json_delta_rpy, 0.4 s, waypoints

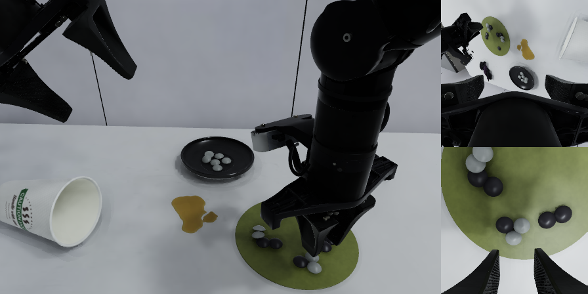R 286 -128 52, 2 -1 -100, 47 -88 2, 27. L 351 124 203, 20 -59 -78, 21 81 -55, 100. Camera 10 -10 337, 86 -1 -52, 0 -100 1

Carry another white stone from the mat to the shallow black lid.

{"right": {"position": {"x": -7.3, "y": -1.6, "z": -37.7}, "rotation": {"roll": -0.2, "pitch": 1.8, "yaw": -0.6}, "grip": 0.28}}
